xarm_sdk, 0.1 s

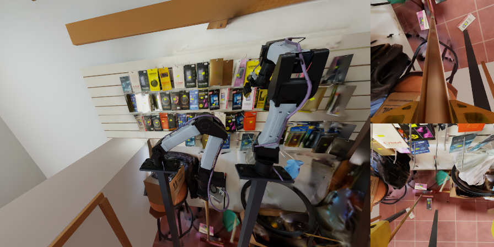R 277 -286 571, 49 2 -87, 2 -100 -1, 82. L 23 4 27, 19 -4 -98, -93 31 -19, 22. Camera -416 12 672, 91 18 -36, 16 -98 -7
right.set_servo_cartesian([277.3, -286.4, 570.7, -179.3, -29.7, 1.0])
right.set_gripper_position(741)
left.set_servo_cartesian([22.8, 3.8, 27.3, -168.9, 1.0, -108.5])
left.set_gripper_position(197)

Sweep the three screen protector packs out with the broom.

right.set_servo_cartesian([277.3, -286.4, 570.8, -179.3, -29.6, 0.9])
right.set_gripper_position(751)
left.set_servo_cartesian([25.1, 5.3, 7.8, -168.4, 1.0, -107.3])
left.set_gripper_position(0)
